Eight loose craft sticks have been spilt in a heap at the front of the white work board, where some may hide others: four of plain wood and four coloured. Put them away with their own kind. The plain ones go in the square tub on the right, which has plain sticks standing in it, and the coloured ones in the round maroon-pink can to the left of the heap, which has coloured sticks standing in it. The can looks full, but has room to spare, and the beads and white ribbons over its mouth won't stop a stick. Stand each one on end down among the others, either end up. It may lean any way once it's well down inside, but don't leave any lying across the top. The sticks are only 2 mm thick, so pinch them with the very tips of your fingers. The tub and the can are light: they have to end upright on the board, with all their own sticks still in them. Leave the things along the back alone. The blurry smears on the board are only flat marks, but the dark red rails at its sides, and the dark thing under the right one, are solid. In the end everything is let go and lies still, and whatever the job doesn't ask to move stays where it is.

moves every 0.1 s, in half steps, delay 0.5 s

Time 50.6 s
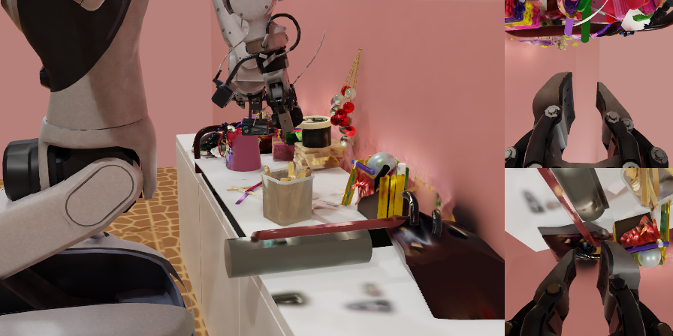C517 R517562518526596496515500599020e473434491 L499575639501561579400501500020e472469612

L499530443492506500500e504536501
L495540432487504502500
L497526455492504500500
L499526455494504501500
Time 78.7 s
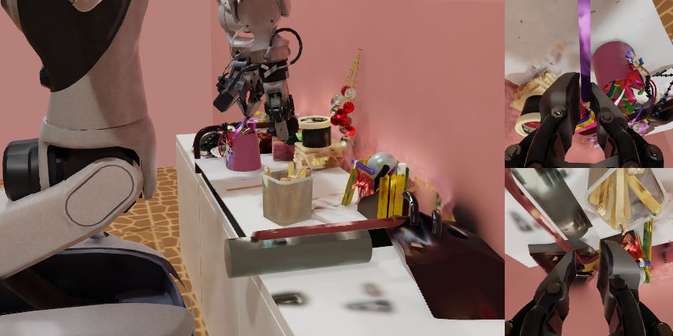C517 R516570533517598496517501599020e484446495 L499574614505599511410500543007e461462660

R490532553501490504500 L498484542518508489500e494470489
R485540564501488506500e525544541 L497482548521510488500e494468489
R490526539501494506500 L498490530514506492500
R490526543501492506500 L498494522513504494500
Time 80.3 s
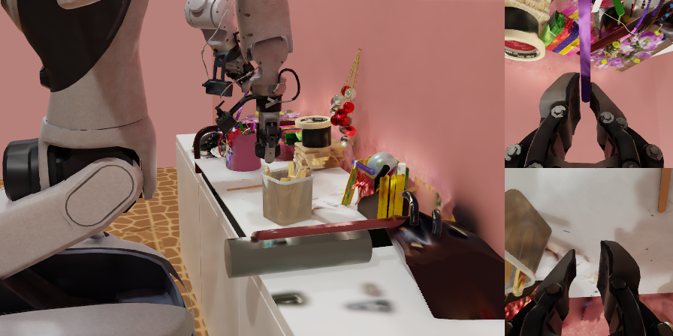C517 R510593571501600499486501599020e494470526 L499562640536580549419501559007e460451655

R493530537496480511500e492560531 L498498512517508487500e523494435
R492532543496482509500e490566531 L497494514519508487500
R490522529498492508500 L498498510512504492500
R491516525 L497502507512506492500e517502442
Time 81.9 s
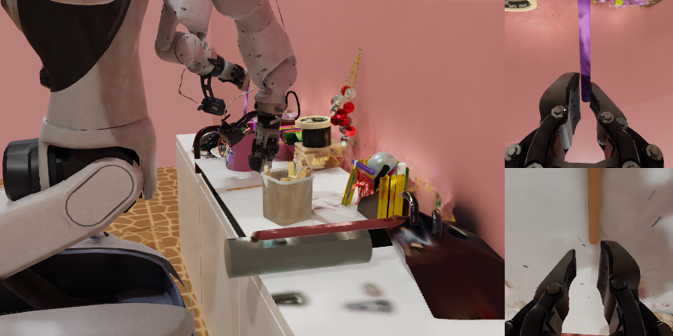C517 R507607595488599495464501593020e489495543 L499558647566540563431501572007e470456621

R496502497
R496502497
R496502499
hold
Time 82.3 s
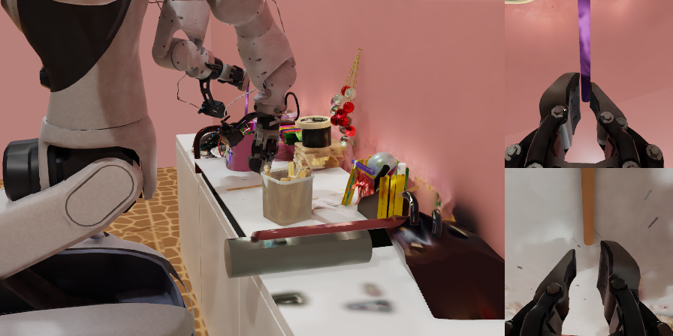C517 R507608596489599495464501593020e488497542 L499558648569536563432501574007e470459616

hold
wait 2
R498508500 L502516500
R496516501 L502532502
R498524502 L502550500
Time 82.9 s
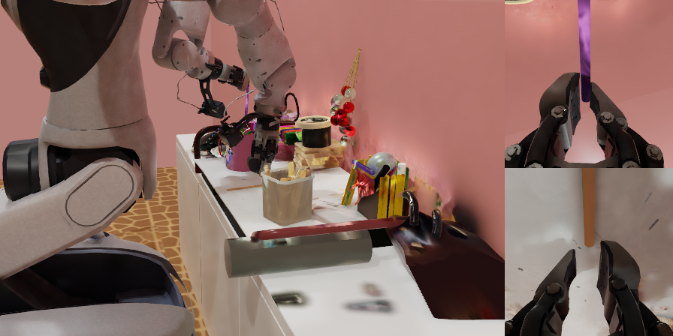C517 R506608596488599494464501593020e488498542 L499558648569536563432501573007e471460616

R500526502 L502562500
R500522498 L502568500
R500516500e499522494 L502568500
R502510500e500520492 L504560499
R497506504 L502550498
R500504502 L502534500
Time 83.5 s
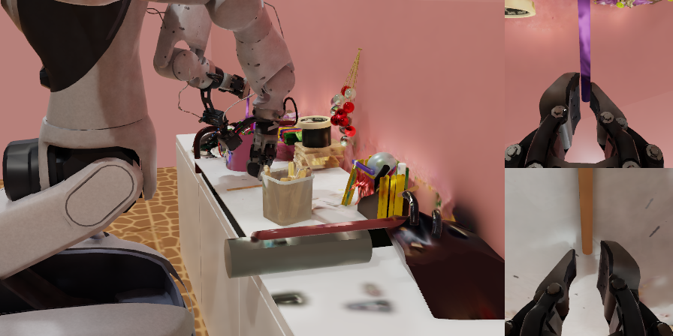C517 R505613596488599494464501593020e488501543 L500569648569536563432501573007e472470615

R502504500 L500522500
R502504498500500500495 L502510498500500502514
R502504498500500498495 L500504498500500502514
R502504498500500498494 L502500498500500500509
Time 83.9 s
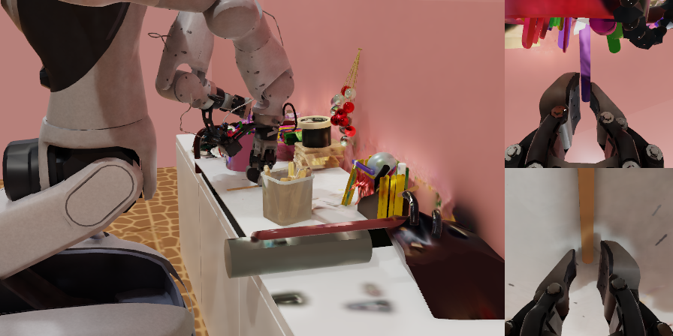C517 R505614596488599494463501593020e487504542 L500580648569536563432501573007e473480615

R503502496500500500494
R503502494498500500494
R503502496498500500495
R500502498500500500495
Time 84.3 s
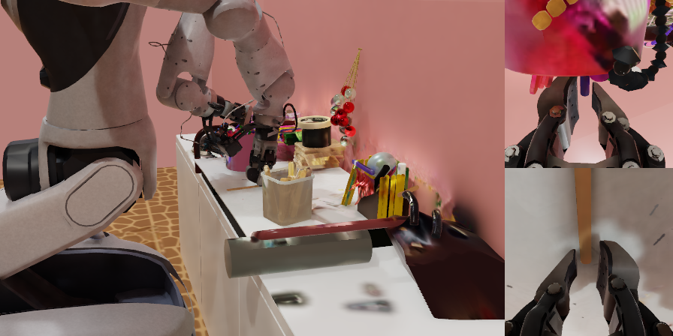C517 R505615596488599495464501593017e487505542 L500583648568537563432500573019e473483615

R500502498500500500495
R500502498500500498495
R500502498500500498495
R500494498500500500507 L498490500495500503500
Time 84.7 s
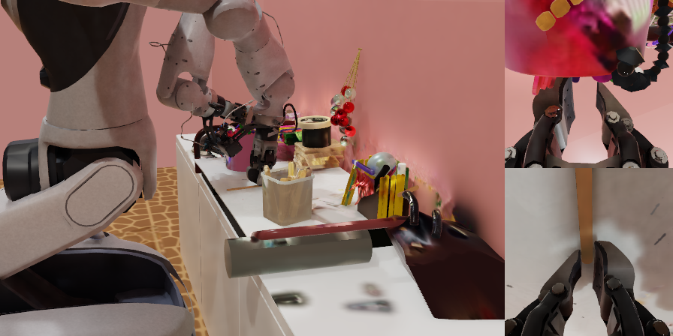C517 R506615596488599494464501593009e487505542 L500583648568537563432501573020e473483615

R500486498 L496480497490500508500
R500470500 L493466495487500514500
R501456504 L491456492482500519500
R503454507 L494452491480502519500e487398546
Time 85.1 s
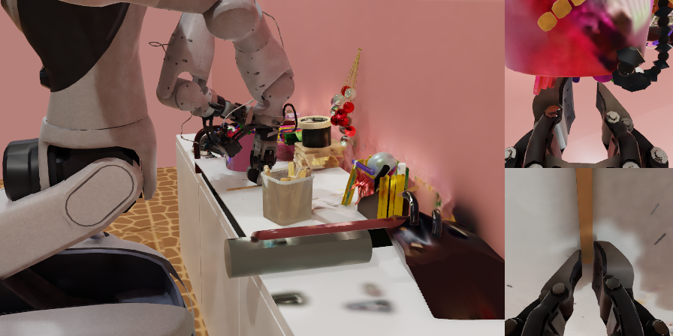C517 R506615596488599495464501593009e487504542 L500583648568537563432500573020e473481615

R503456507e513476484 L494448491482500519500e478400553
R503472507e509490487 L495470495489498512500
R496486509 L503486496
R497494506
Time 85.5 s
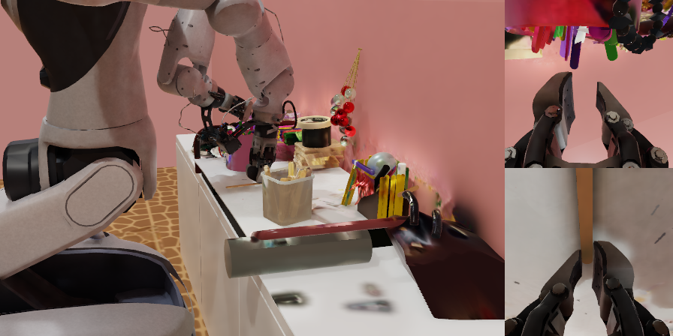C517 R505611595488599494464501593009e489501541 L499578647563550559432500573020e473470619

R499496504
R501494504
R499494504
R501496504
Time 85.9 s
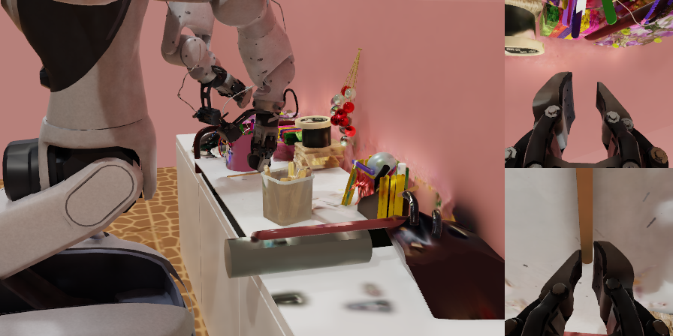C517 R506606595488599494464501593009e491498539 L498571646559560555432500573020e470457625

hold
hold
hold
hold
R504480489501502494500 L491494515496500501500
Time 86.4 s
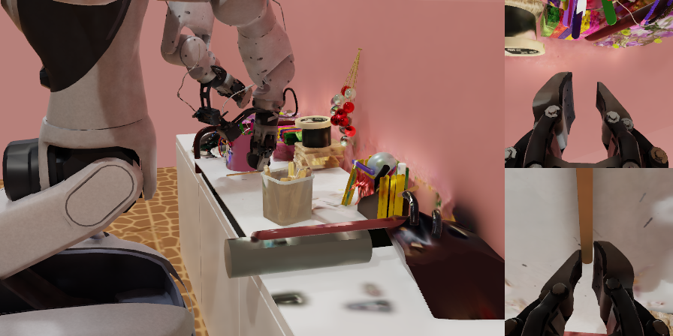C517 R506605596488599494464501593009e492496537 L498571646559560555432500573020e470456626

R509460477504504489500 L480488529493500505500
R512444468507504487500 L471482543494500509509
R511438465507504487500 L470480547494500511509
R509436465505504485500e517430446 L470478551492498509505
R504456478504502491500e505442476 L481484535495498505500
R510460469502500488500 L479486535497498506506
R517452456503504484500 L474484540494500509506
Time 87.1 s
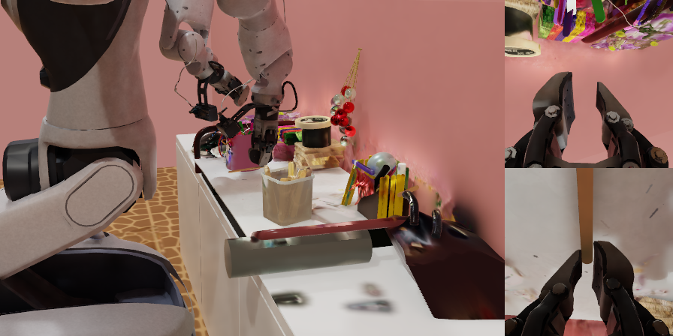C517 R508599591495600497467501594009e494491532 L495570649557565551433501574024e468452629

R515442456505506485500 L468480551492498511500e464456540
R507460475504502491500e492444478 L481482537495496505500e474470530
R508468469504502489500e487438483 L479484537497496506506
R522460447504504480500 L474484540494500509506
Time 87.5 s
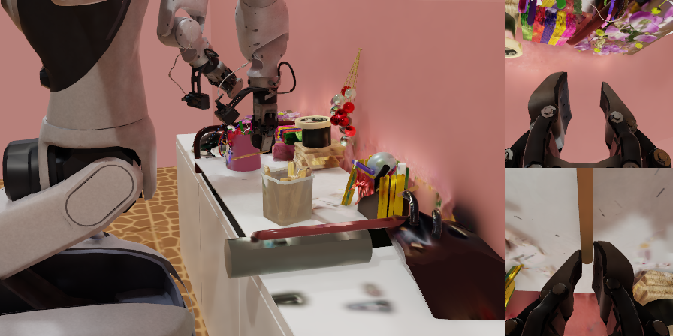C517 R510588585504600500469501595009e497480522 L490567656553570547433501574031e463444635

R520456439503506482500 L470478551492498509500
R510472461502504490500e486454477 L481482537495496503500
R510476459503504486500e481452482 L492490519
R524470441503506474500
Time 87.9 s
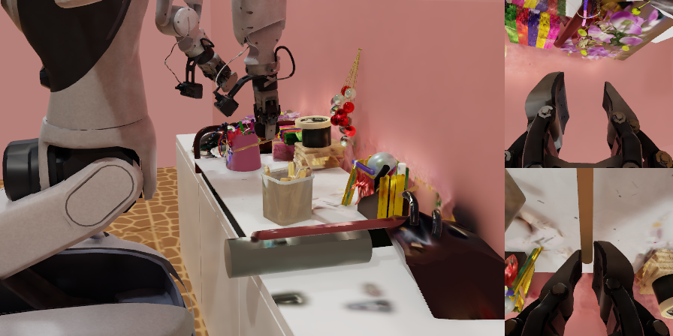C517 R512579579514599504472500596009e496471513 L485564663548576543433501574036e458437640

R518472438504508478500
R513476441505508474500e482466466
R518476440506510467500e480466478
R515482442503510466500
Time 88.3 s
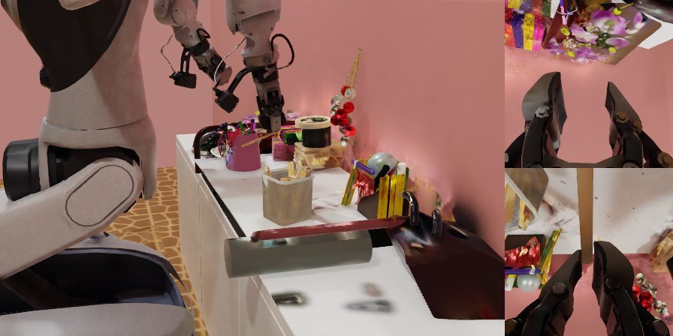C517 R516571568528596506477500597009e494461504 L481562670545579541432501573040e453432642

R510486449505512466500
R505490462505512466500
R498498467502510470500e511514527
R493504482499504484500e505504527
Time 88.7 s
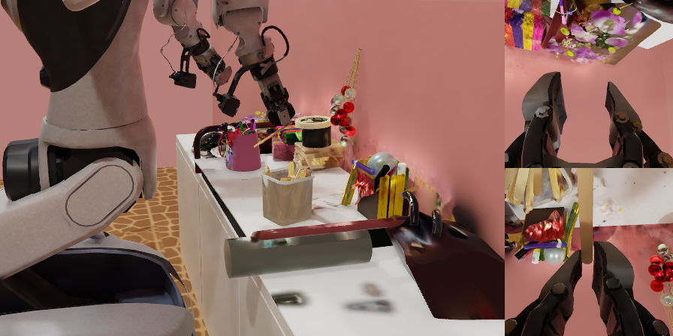C517 R520566557546588508483500599009e492457498 L481562670545579541432501573040e453432642

R495502483498506481500
R503496482502510470500
R494506489501504484500
R492508488498504487500
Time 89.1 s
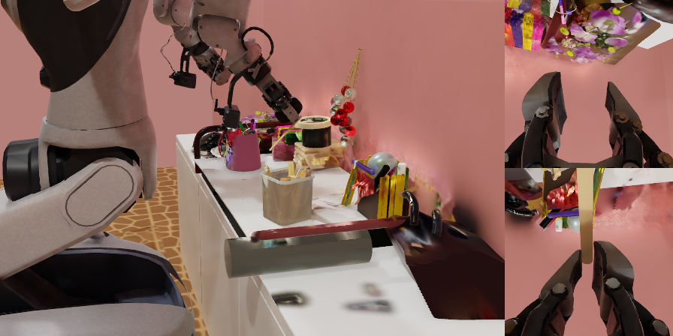C517 R523562549569573506493499600009e492458498 L481562670545579541432501573040e453432642

R503498486498508477500e505516560
R498504487498506479500e500512571
R502498488498506477500
R503498484499508475500
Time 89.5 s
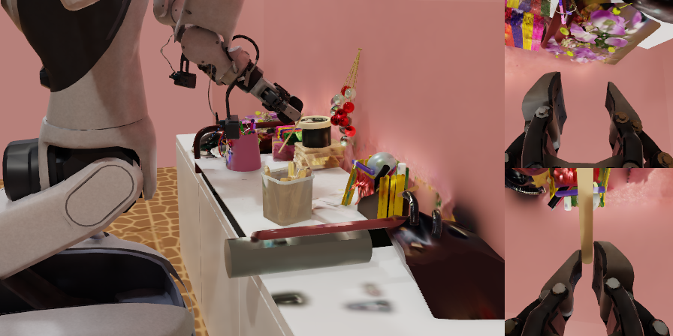C517 R524561546580560502498499600009e494462506 L481562670545579541432501573040e453432642

R504498489496506477500e444490654
R507492497495500485500e462494588
R506494501497498495500
R503498496
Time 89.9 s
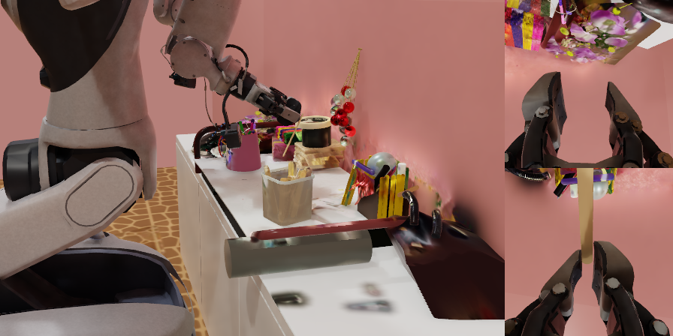C517 R524561544588548498504498600009e493464518 L481562670545579541432501573040e453432642

hold
hold
hold
hold
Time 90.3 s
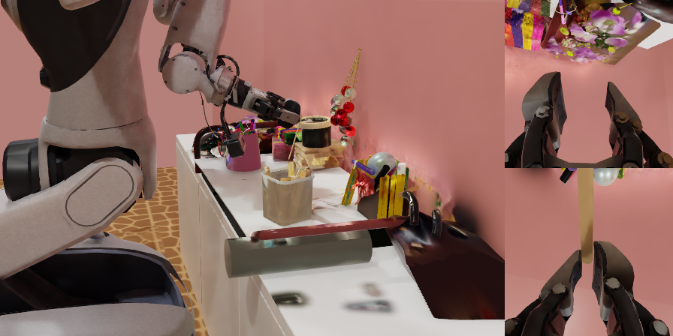C517 R524561543592539495506499600009e487463536 L481562670545579541432501573040e453432642

hold
R500514498
R500528498
R498550500
R496564501e501564535
R496544501e497542526
R496538501
R496542499
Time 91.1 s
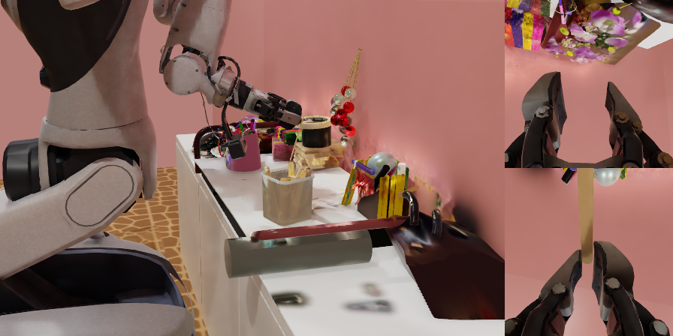C517 R524563542592538494506499600009e488466537 L481562670545579541432501573040e453432642

R494544501
R495526503
R497520504
R498522502
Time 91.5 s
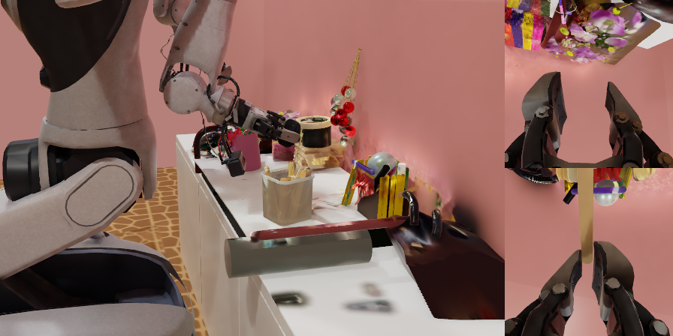C517 R524574542592538494506499600009e488475542 L481562670545579541432501573040e453432642

R496522501
R495518503
R498516502
R498512502
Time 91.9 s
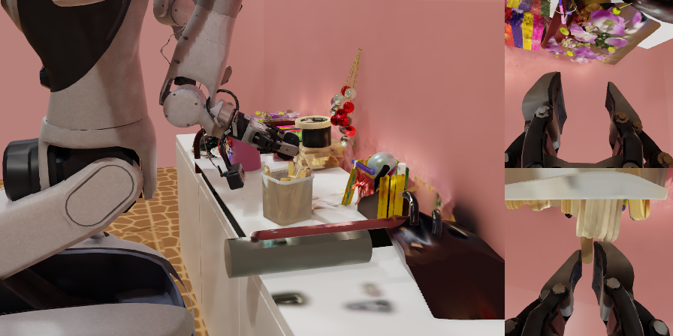C517 R523579542592539494506499600009e488481543 L481562670545579541432501573040e453432642

R498512502
R498514502
R498512502
R497506504
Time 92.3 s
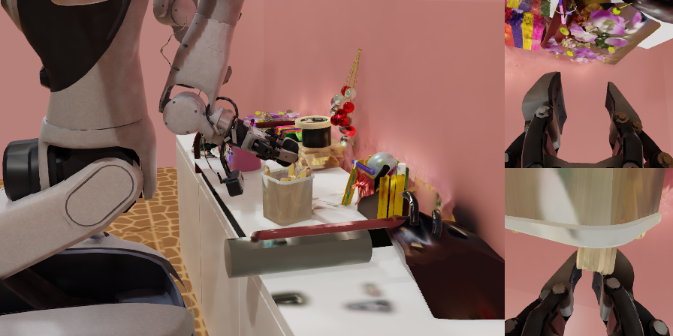C517 R523582542592539494506499600009e488484544 L481562670545579541432501573040e453432642

R499502504
hold
hold
R498500502500498498514
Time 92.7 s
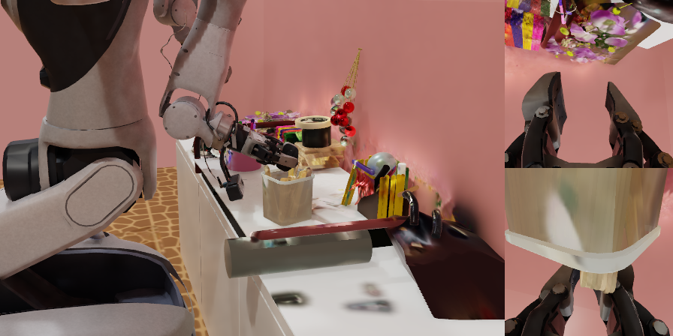C517 R523584542592539494506500600009e488486545 L481562670545579541432501573040e453432642

R498500502500500498512
R500502500500500500507
hold
hold
hold
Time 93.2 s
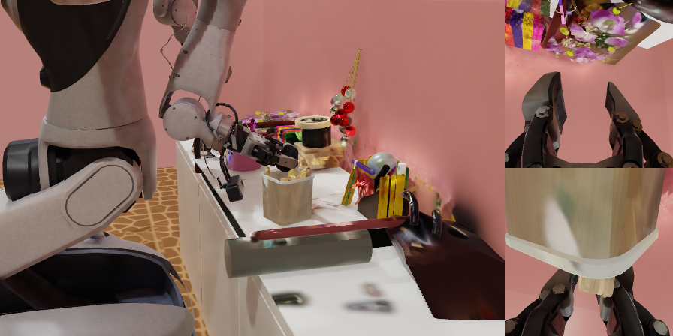C517 R523584542592538495506499600013e488486545 L481562670545579541432501573040e453432642

R496488499500500508500
R492476500501500516500
R490456498501504525500e515410454
R488446498502508531500e513392433
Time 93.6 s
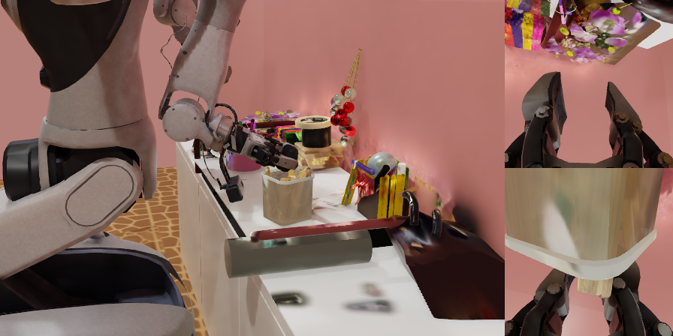C517 R523585542592538495506499600020e487485545 L481562670545579541432501573040e453432642

R493450497505518525500
R495460493506526520500
R495472493507528518500
R498476491507530516500
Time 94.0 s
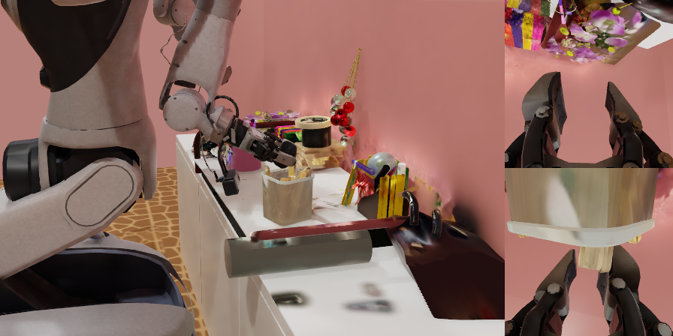C517 R521581542587549494507501600020e488477542 L481562670545579541432501573040e453432642

R500482492507532516500
R503482493508534514500
R503484493508534510506
R503486493508532510506
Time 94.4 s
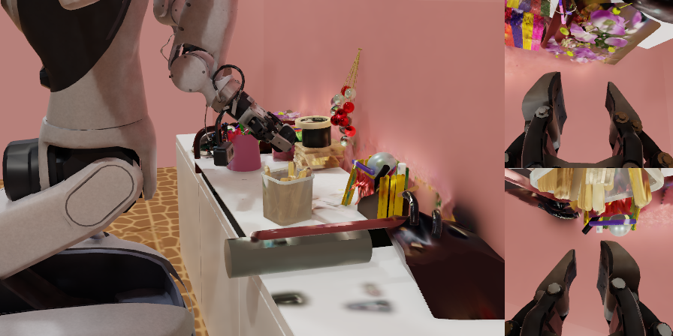C517 R519574539575564481524500597020e489462531 L481562670545579541432501573040e453432642

R502488490508532510505
R504488489509534508500
R504490491511534508500e508500461
R504490491511534508500e508500459
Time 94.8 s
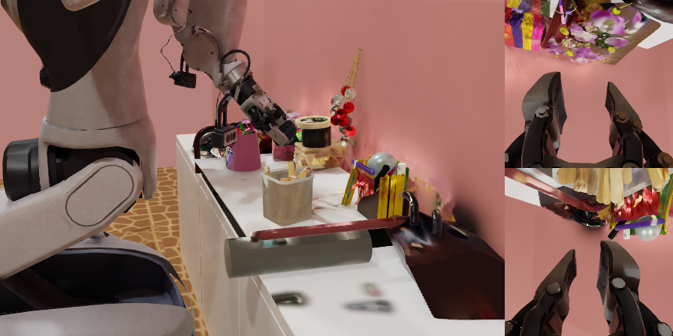C517 R518571536560573467548501588022e489457524 L481562670545579541432501573040e453432642

R502490488511534508500
R502490488511534506500
R504488489511534504500
R505488487511534504500
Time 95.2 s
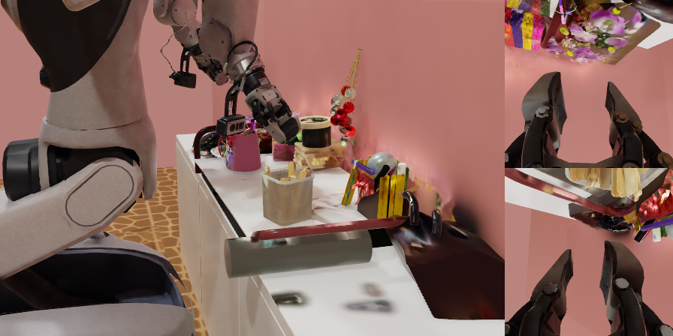C517 R517569533545579458568500574027e490455518 L481562670545579541432501573040e453432642

R505488487511534504505
R505488487513534505505
R505488487514534503505
R505490485512534502500
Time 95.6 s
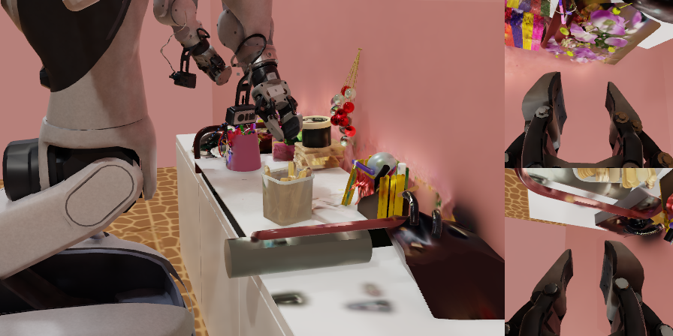C517 R516568530526585455586501551027e491455510 L481562670545579541432501573040e453432642

R503490484512534502500
R503490484512536500500
R503490484513536498500
R503490482513534498500e493504450
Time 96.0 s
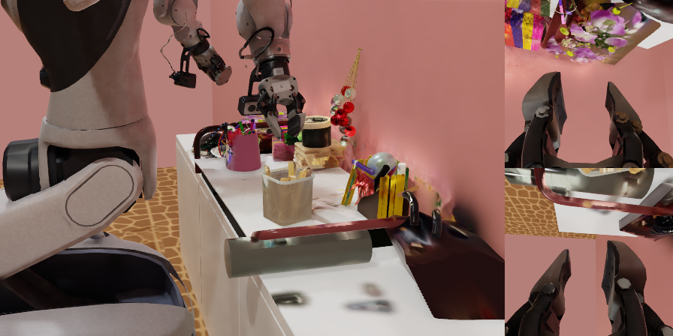C517 R516566528513590458595500531032e491455503 L481562670545579541432501573040e453432642

R503488482515534499500e492504447
R501488486515534499500
R503492493508520500500
R502496492506518499505
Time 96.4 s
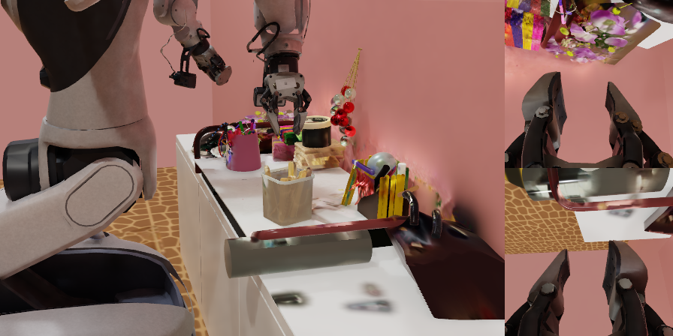C517 R515565525502593464600500506033e490454495 L481562670545579541432501573040e453432642

R500494490509524498505
R500494490507520497500
R500494490509522498500
R498492489511526496500
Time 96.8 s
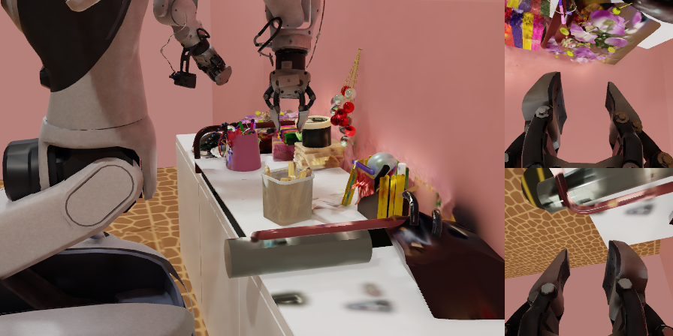C517 R515563522495596473599501485033e488455487 L481562670545579541432501573040e453432642

R500492490507522495500
R499496496502508498500
Re500506490
Re500506492
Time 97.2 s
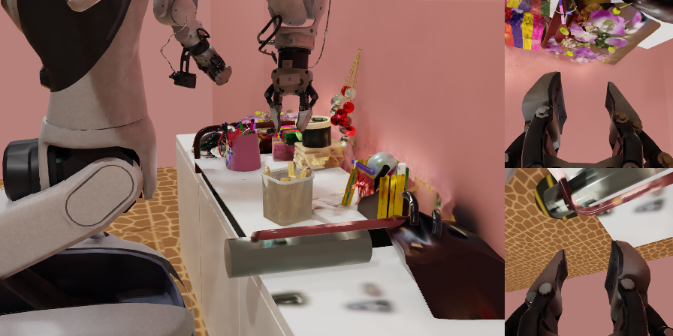C517 R515563521493598480595501469038e486455482 L481562670545579541432501573040e453432642

hold
hold
hold
hold
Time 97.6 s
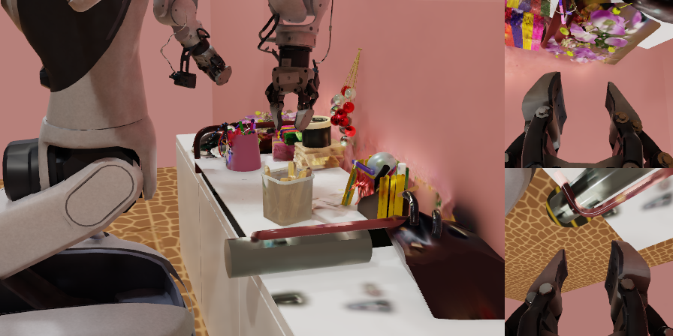C517 R515562519493598483592500460038e485455478 L481562670545579541432501573040e453432642

hold
hold
hold
hold
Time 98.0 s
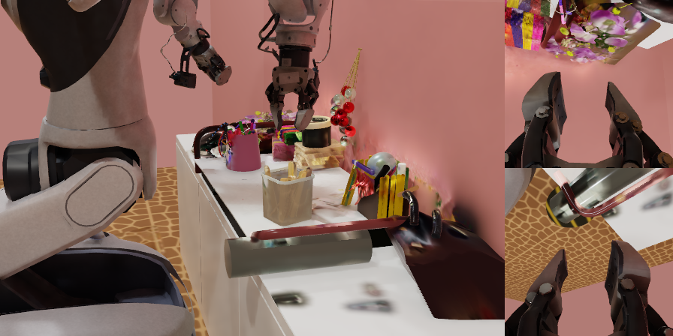C517 R515562520493598483592500460038e485455477 L481562670545579541432501573040e453432642

hold
hold
hold
hold
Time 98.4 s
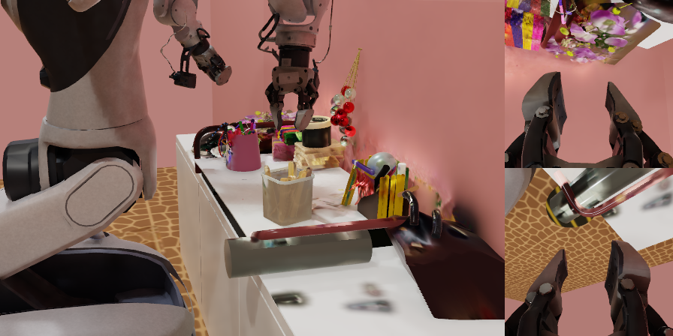C517 R515562520493598483592500460038e485455477 L481562670545579541432501573040e453432642

hold
hold
hold
hold
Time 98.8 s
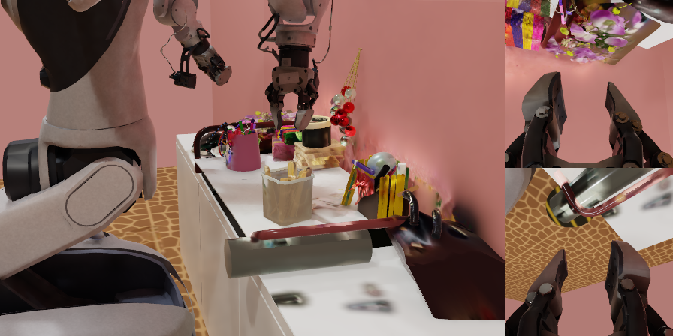C517 R515562520493598483592500460038e485455477 L481562670545579541432501573040e453432642

done
